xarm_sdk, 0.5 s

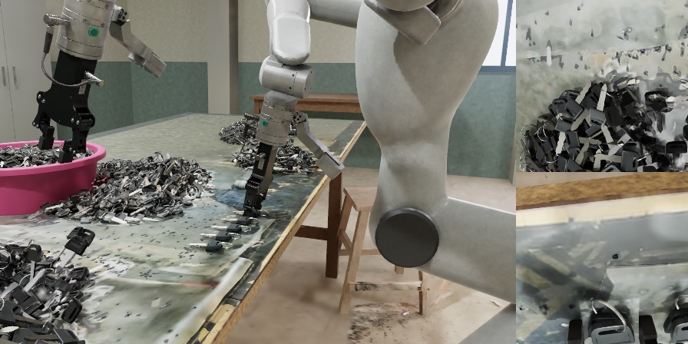R 282 50 18, 24 0 -97, 1 100 0, 35. L 461 354 178, 38 -1 -93, -91 19 -37, 36. Camera -18 879 294, 32 -92 -23, -94 -33 1
right.set_servo_cartesian([281.7, 50.1, 18.0, -179.9, 13.8, 179.4])
right.set_gripper_position(420)
left.set_servo_cartesian([461.5, 353.7, 177.9, -158.2, 3.7, -100.2])
left.set_gripper_position(431)

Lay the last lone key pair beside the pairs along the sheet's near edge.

right.set_servo_cartesian([281.3, 60.9, 59.1, -181.3, 11.8, 179.3])
right.set_gripper_position(405)
left.set_servo_cartesian([461.5, 353.5, 177.9, -158.2, 3.7, -100.2])
left.set_gripper_position(433)
